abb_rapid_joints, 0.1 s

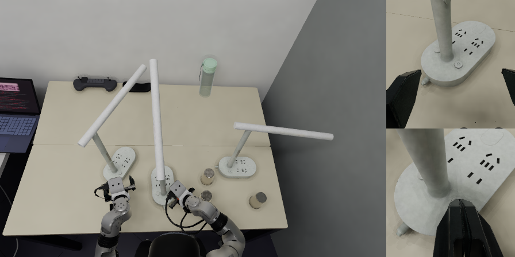R joints -34 -29 33 -23 46 62 -5, 290 -7 43, 53 57 -62, 73 -68 0, 0. L joints -15 29 9 -32 -59 62 50, 330 201 101, 86 22 -46, 24 -97 -1, 81. Camera 4 0 1023, 52 -10 -85, -7 -99 8
T_ROB_R: MoveAbsJ [-34.3,-28.7,32.8,-22.8,45.9,61.5,-5.5], vmax, fine, tool0;
T_ROB_R: g_MoveTo 0.0;
T_ROB_L: MoveAbsJ [-14.7,29.1,8.5,-31.9,-59.4,62.2,49.8], vmax, fine, tool0;
T_ROB_L: g_MoveTo 81.3;

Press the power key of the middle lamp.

T_ROB_R: MoveAbsJ [-33.7,-28.7,34.0,-22.0,44.7,59.9,-5.0], vmax, fine, tool0;
T_ROB_L: MoveAbsJ [-13.8,29.2,9.3,-34.3,-59.6,61.8,50.0], vmax, fine, tool0;
T_ROB_L: g_MoveTo 81.8;
